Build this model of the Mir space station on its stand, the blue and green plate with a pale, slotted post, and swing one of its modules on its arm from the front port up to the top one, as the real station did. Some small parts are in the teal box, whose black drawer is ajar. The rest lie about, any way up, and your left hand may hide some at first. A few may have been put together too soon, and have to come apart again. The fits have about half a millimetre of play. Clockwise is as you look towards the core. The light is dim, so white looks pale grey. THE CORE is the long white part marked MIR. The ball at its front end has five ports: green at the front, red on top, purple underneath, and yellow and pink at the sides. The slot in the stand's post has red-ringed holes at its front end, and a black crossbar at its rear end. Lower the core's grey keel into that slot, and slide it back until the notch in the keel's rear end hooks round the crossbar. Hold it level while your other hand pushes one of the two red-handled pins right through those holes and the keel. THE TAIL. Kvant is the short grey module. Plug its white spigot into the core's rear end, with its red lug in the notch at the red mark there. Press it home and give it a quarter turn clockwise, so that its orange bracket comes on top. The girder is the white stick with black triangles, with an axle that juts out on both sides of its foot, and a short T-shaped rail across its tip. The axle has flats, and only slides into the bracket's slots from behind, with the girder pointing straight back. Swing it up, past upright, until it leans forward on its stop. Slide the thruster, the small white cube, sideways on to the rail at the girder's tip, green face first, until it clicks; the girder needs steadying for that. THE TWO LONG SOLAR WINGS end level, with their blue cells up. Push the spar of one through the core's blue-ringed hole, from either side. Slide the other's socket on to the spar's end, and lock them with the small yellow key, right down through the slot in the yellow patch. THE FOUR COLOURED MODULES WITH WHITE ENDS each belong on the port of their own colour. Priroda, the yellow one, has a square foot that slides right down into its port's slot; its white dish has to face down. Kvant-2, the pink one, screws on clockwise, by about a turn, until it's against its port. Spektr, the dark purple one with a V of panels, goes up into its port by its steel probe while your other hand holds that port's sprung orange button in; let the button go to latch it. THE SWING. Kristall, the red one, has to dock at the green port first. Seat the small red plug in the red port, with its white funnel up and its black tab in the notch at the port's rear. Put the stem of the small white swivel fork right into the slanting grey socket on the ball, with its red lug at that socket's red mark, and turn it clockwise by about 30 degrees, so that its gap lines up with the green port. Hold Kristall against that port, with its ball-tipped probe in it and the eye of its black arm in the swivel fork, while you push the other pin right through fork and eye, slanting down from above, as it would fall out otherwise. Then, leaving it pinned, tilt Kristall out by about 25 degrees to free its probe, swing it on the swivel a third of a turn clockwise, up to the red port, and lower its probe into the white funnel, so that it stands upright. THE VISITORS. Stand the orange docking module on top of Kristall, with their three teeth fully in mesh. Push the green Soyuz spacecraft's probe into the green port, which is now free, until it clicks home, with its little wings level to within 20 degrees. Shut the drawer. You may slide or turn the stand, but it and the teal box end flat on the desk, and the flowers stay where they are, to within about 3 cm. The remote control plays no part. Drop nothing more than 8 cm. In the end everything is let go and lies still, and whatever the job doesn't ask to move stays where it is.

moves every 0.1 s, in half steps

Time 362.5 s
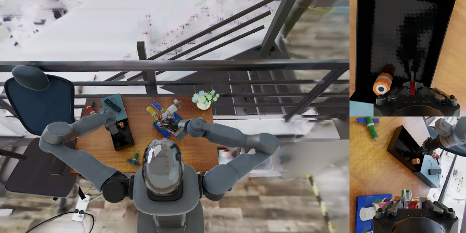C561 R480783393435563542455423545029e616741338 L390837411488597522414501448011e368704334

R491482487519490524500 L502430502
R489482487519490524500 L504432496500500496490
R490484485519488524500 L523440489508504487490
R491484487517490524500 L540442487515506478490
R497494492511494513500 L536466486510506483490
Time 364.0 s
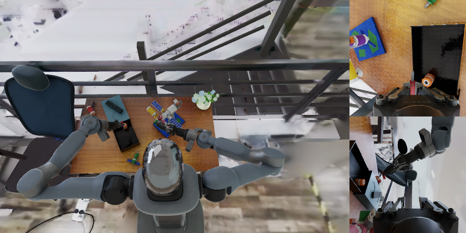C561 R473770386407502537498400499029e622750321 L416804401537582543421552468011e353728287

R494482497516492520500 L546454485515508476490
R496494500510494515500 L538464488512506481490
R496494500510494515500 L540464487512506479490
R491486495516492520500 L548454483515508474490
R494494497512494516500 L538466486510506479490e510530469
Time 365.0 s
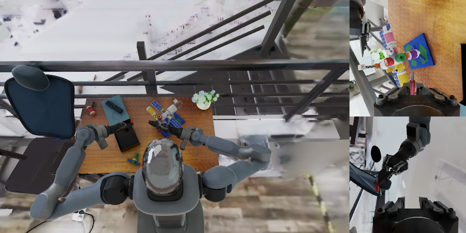C561 R463763386406478527519403484029e614761330 L438784394569551551445583492011e358752269

R502500504e498508496 L538466484510506479490e505494478
L536472482510506481490
L547460479513508475490
L539470480510508481490e504498486
L536468484510506483490e497484492
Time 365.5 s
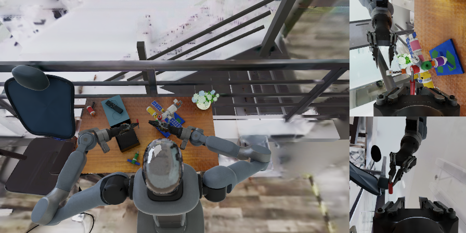C561 R463763386406478527518403484029e614762330 L448774390580531551461592504011e360753264

L536468484510506481490
L536470482508508481490
L521484490505504489490e494480501
L517484492505502491490e490470503
L519486490503504490490
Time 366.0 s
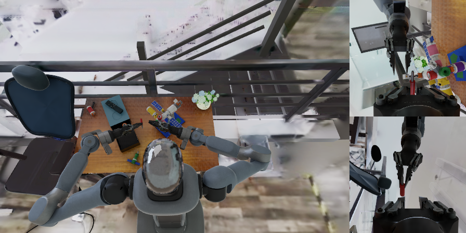C561 R463764386406478527518403484029e614762330 L455768387585518549474596512011e359750264

L519486490503504490490
L515490492505502493490
L513490493505502493490e491474507
L511490495503502492490e487464511
L509496495
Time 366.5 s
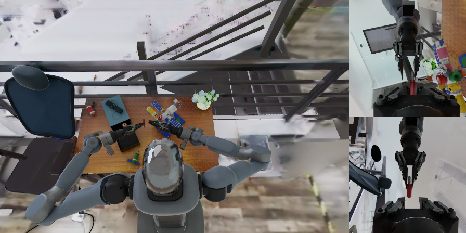C561 R463764386406478527518403484029e614762330 L458765385587510548480597515011e358746265

L506496497500502496490
L508492497502502496490
L506496497502502496490e493480507
L502496498e493480505
hold
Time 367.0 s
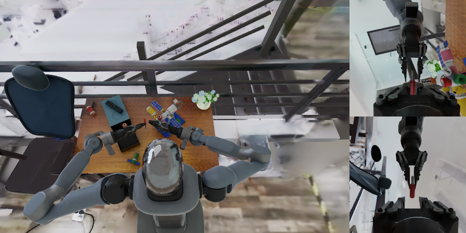C561 R463764386406478527518403484029e613762330 L460763385588507546483597517011e357743266

hold
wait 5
R485496504500500502500
R475492507500502504500
R479492508
R483494506
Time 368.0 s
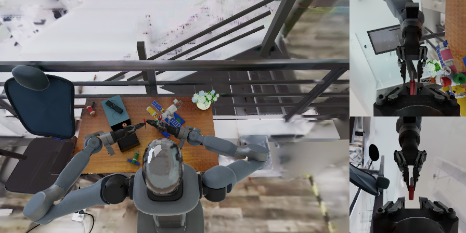C561 R459762387407476527520403484029e611764332 L460763385588507546483597517011e357743266

R485496508
R485494506
R489496507
R489496505
R489496505
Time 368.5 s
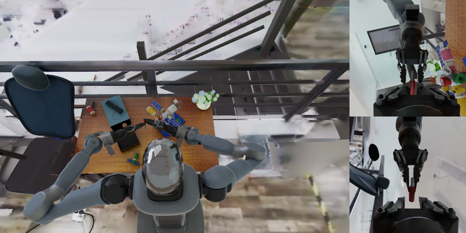C561 R456762388407476527520403484029e609766334 L460763385588507546483597517011e357743266

R489496505
R489496505
R493496505
R498498504500500500471
R500498502500500500471
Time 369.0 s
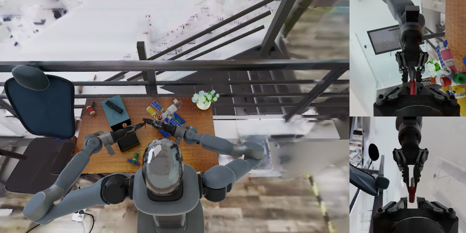C561 R455761389407476527520403484015e608766335 L460763385588507546483597517011e357743266

R498498502500500500481
R498498500500500500490
R500498500500500500490
R500498500500500500490
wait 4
L502500500500500500514
L502500500500500500512
L502500498500500500509
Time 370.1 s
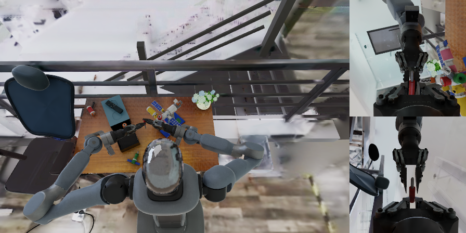C561 R454761389407476527520403484011e607766336 L459763385588507546483597517020e357743266

L500500498
hold
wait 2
L489500495
L481500490
L479500493
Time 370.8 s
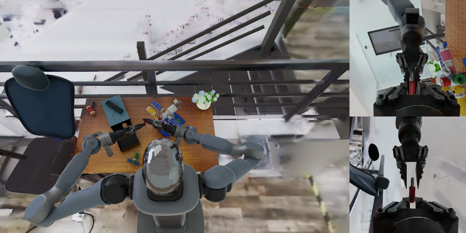C561 R454761389407476527520403484011e607766336 L458763383589507546483597517022e358744264

L486500498e499484492
L488500499e497478494
L489500495
L489500495
L488500497
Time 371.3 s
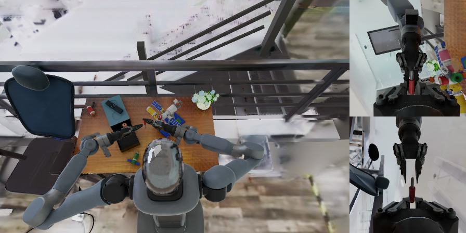C561 R454761389407476527520403484011e607766336 L455763382588508546483597517022e358743261

L488498497e499480494
L486498496e496474496
L492502499
L496502502
hold
